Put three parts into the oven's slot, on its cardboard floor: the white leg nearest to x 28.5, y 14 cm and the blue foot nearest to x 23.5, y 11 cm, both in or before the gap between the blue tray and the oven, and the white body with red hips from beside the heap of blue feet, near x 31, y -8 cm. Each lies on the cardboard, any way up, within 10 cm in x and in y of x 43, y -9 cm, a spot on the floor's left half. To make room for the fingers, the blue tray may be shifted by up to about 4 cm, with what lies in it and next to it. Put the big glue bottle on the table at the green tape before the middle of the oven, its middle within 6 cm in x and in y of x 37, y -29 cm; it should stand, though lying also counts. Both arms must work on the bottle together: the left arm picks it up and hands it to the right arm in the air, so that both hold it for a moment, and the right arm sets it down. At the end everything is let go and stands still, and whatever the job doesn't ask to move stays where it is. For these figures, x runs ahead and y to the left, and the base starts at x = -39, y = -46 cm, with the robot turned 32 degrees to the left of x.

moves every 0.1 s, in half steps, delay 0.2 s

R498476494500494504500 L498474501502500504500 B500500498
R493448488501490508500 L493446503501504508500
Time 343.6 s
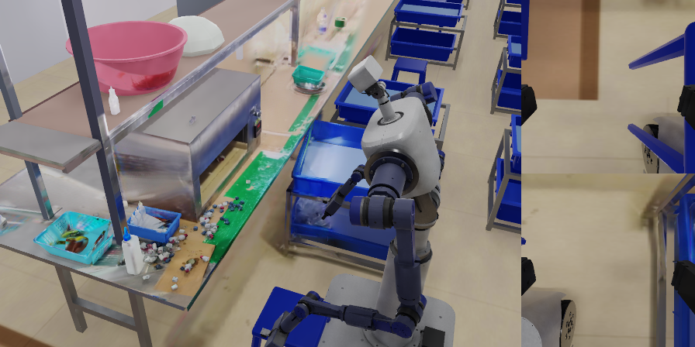C534 R580890729458589516538501593082e691797691 L501892531459590516537500593082e606796485 E500546

R491424484504484514500 L492422506503504512500
R489406479503478518500 L492404506505504513500
R488396477503476518500 L491392504506504515500
R487390475503474518500 L491386504504504516500
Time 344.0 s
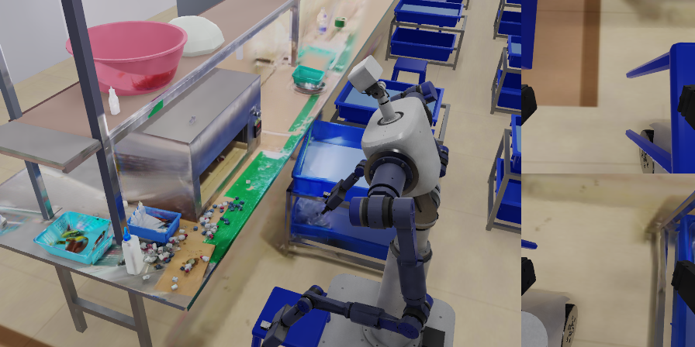C534 R577877727449585513529502596082e697794696 L500878532454587519537499593082e610794483 E500546

R487388475502474521500 L492386506504506516500
R487388475502474521500 L492384506505506517500
R486390467504474520500 L482386508506502519500
R481392460502476521500 L474388511506502519500
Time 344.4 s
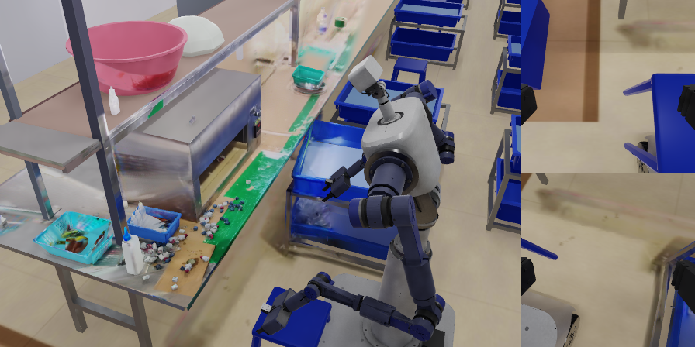C534 R574850721433574502507503600082e708785712 L497850533443578526539498592082e616790477 E500546

R478402446500478522500 L454396515507500521500
R473408435500478522500 L434404519507498523500
R468420422498482522500 L415418525506494524500
R464430413496484521500 L401432528506492524500
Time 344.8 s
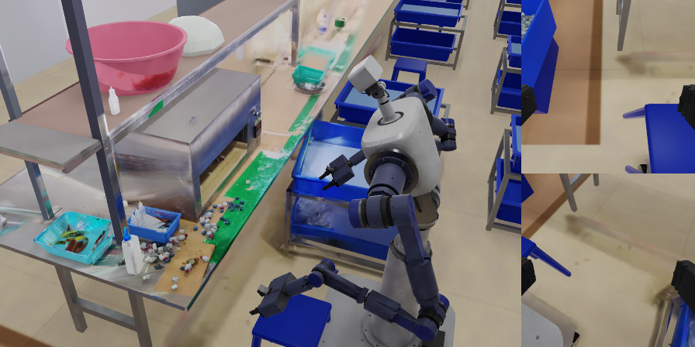C534 R568828711422562491489501599082e712779722 L488828535432568529539500592082e615790479 E500546

R463440405496486521500 L393444529507492523500
R458448400496488521500 L390452528508490525500
R460450398493488520500 L389452531506490526500
R458448400493488520500 L389452531506492524500
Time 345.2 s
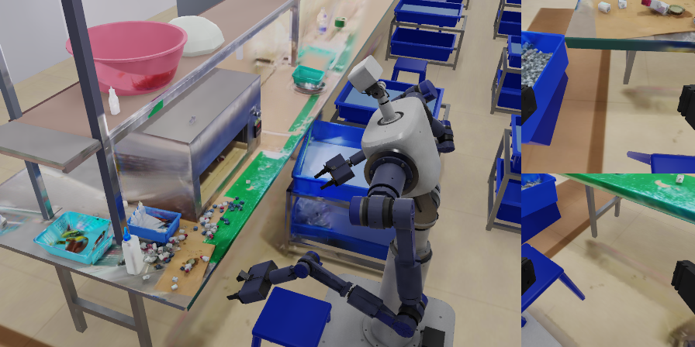C534 R560815690415549480478501598082e708782720 L466816540420553526531500595082e603798489 E500546

R463454411495490519500 L399456527505492522500
R467460421496492517500 L410460524504492520500
R476468438496494512500 L433468521504494516500
R483474455495494509500 L450474516502496510500
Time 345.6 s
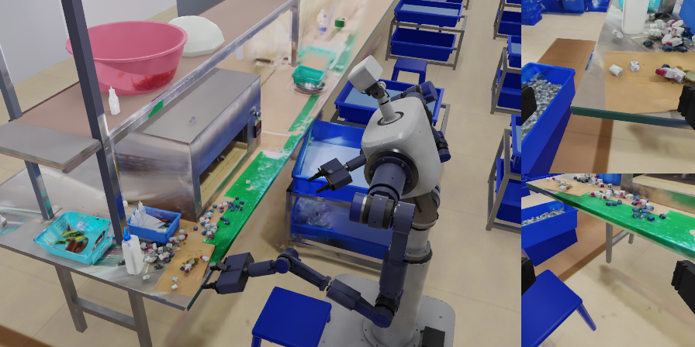C534 R552805671411535472470500595082e702788713 L445808545411539522524500597082e591803501 E500546

R493488477 L474486511
R499494492 L492492506
R501496497 L497496503
L499496503
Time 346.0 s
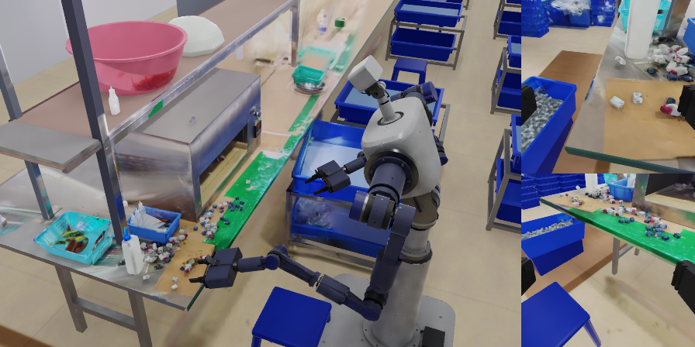C534 R549802666410531469468501595082e699791710 L439805547408535521522499598082e585804507 E500546

L500496504
L500496504
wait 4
B505499500
B509498500
B514497500
B517496500
B519495500
B519495500
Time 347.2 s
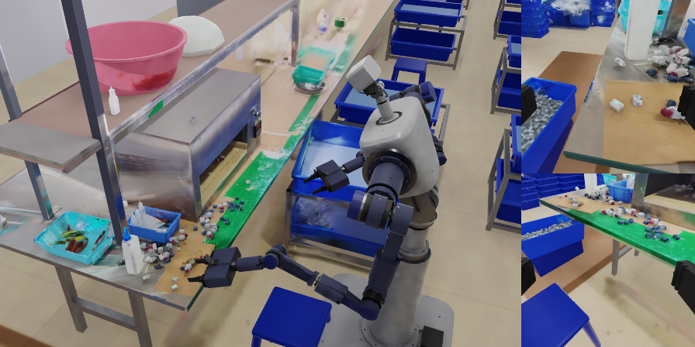C534 R547802667410531469468501595082e697791711 L436805548408534521522499598082e583804508 E500546

B519495500
B519495501
B519495500
B519495500
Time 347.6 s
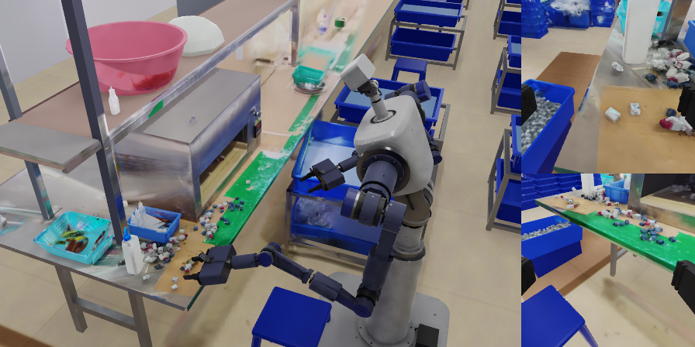C534 R543802670410531469468501595082e693791714 L432805551408534521522499598082e579804511 E500546

B519495500
B518495500
B518495500
B518495500
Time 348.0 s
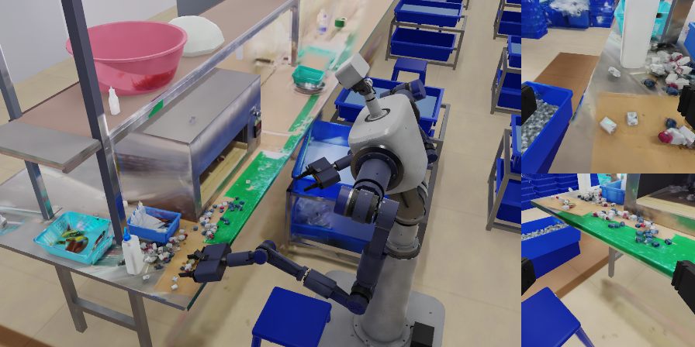C534 R538802673410531469468501595082e688791717 L428805554408534521522499598082e575804514 E500546

B519495500
B519495500
B519495500
B519495500
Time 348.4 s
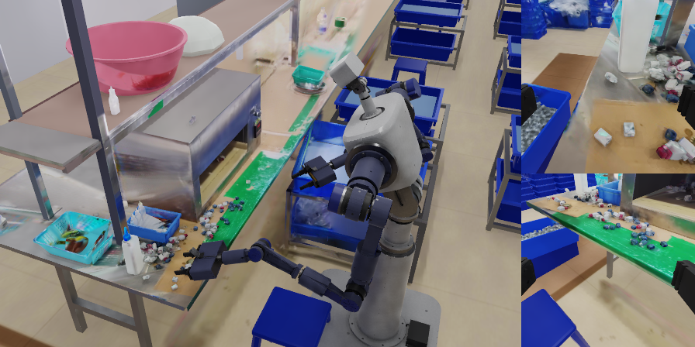C534 R534802675410531469468501595082e684791720 L424805557408534521522499598082e571804517 E500546

B519495500
B519495500
B519495500
B518495500
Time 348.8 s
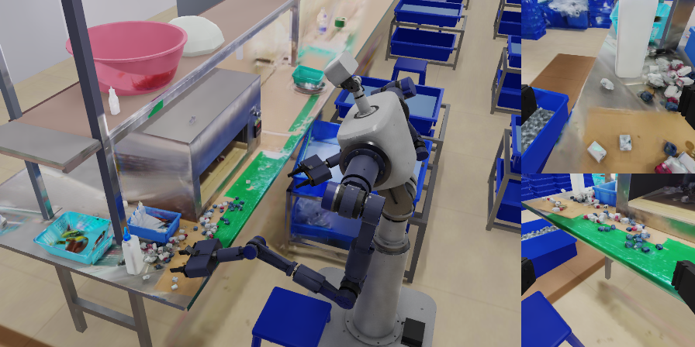C534 R530802678410531469468501595082e680791723 L419805559408534521522499598082e566804519 E500546

B518495500
B518495500
B519495500
B519495500
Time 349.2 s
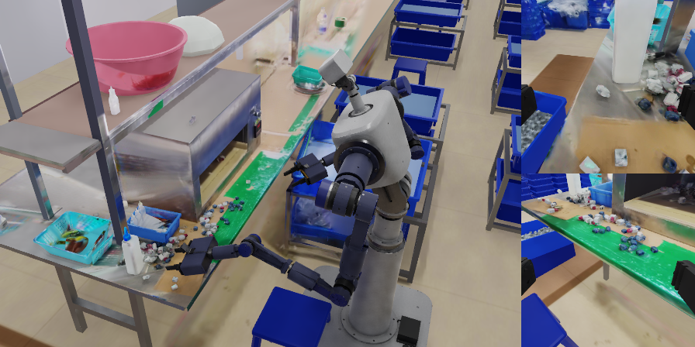C534 R526802681410531469468501595082e676791725 L415805562408534521522499598082e562804522 E500546

B519495500
B519495500
B519495500
B519495500
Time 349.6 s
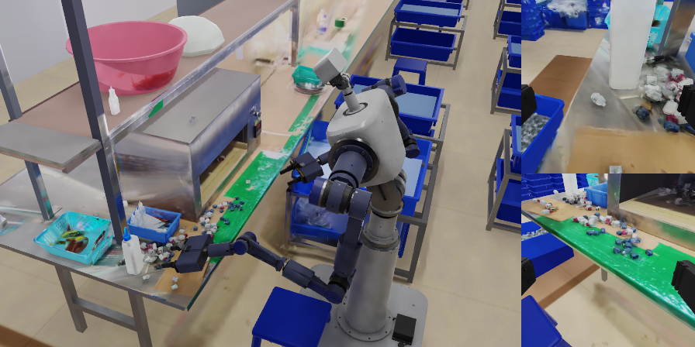C534 R521802684410531469468501595082e672791728 L411805565408534521522499598082e558804525 E500546

B519495500
B518495500
B518495500
B518495500
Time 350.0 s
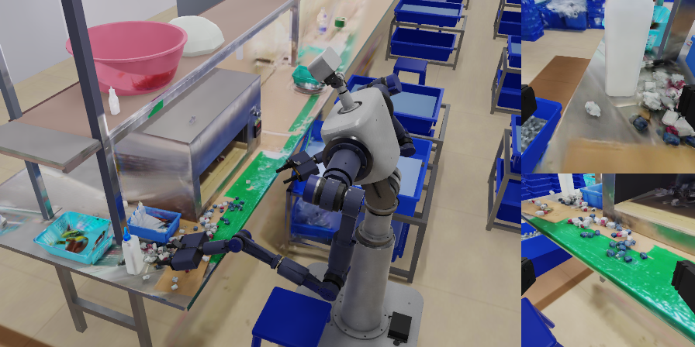C534 R518802686410531469468501595082e668791731 L407805568408534521522499598082e554804527 E500546

B519495500
B519495500
B519495500
B519495500
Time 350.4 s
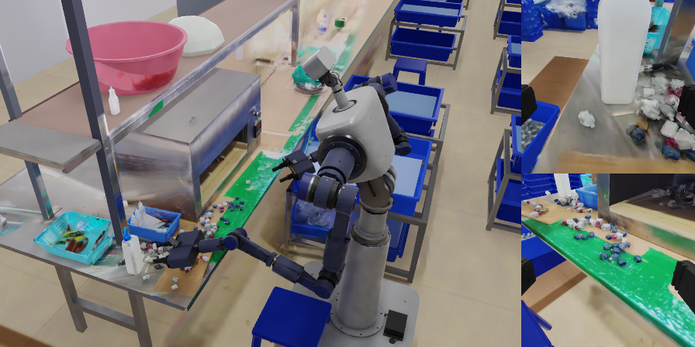C534 R513802689410531469468501595082e663791734 L403805571408534521522499598082e550804531 E500546

B519495500
B519495500
B518495500
B518495500
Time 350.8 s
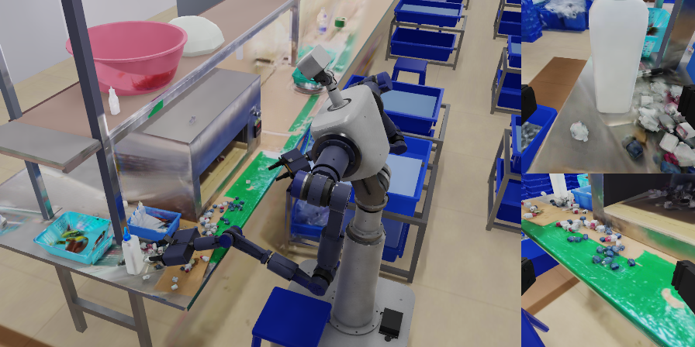C534 R509802692410531469468501595082e659791737 L398805574408534521522499598082e545804533 E500546

B513496500
B509497500
B505498500
hold
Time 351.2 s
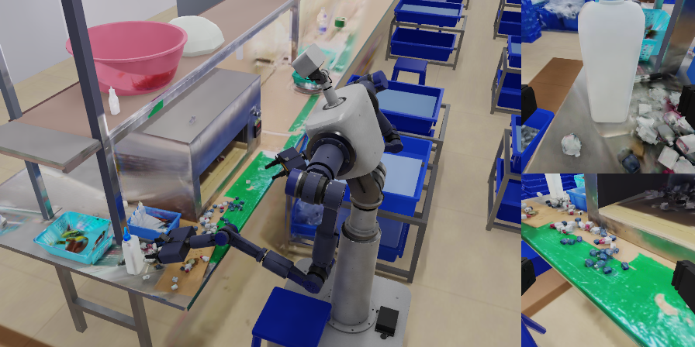C534 R505802694410531469468501595082e656791739 L395805576408534521522499598082e542804536 E500546

hold
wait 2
L480506504
L461510510
L449508513
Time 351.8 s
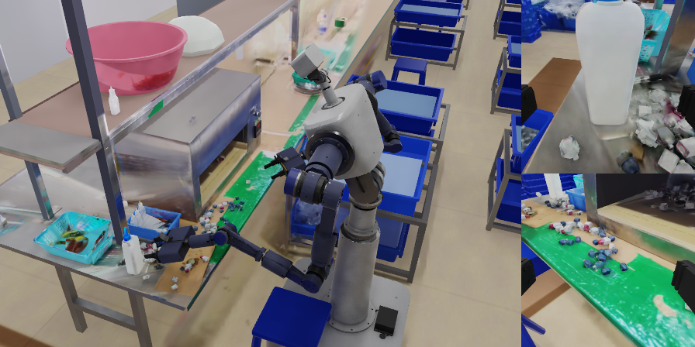C534 R505802695410531469468501595082e655791739 L393806576409535521522500598082e539804537 E500546

L444508512501500502500
L444504512
L446502512
L454502510
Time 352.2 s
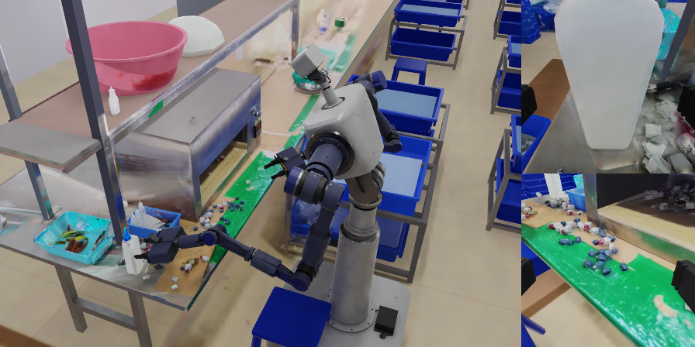C534 R505802695410531469468501595082e655791739 L383808579408535521522500598082e531804538 E500546

L463502509
L480500504501500502460
L494498500501500502460
L500500500500500500460
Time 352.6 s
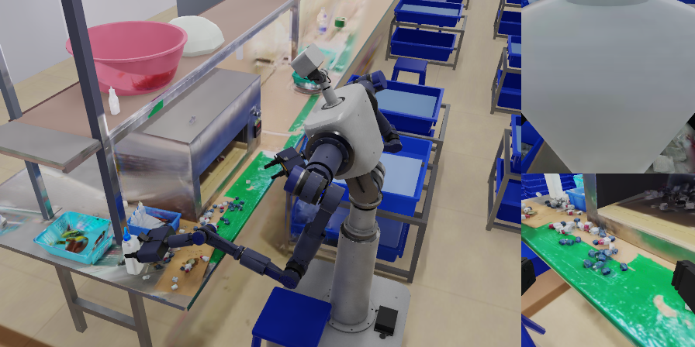C534 R505802695410531469468501595082e655791739 L375809581408534521522500598075e523803541 E500546

L500500500500500500464
L500500500500500500464
L500500500500500500464
hold
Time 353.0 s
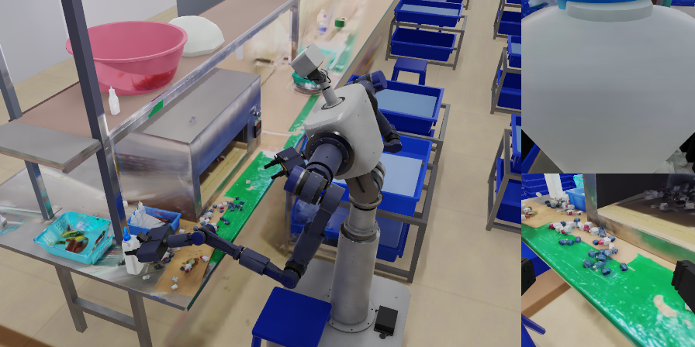C534 R505802695410531469468501595082e655791739 L374808581408533521522500598057e522803541 E500546

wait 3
L501474502
L500448500
L512438504500506500490
L525434509500510500490
L560460520500524500490
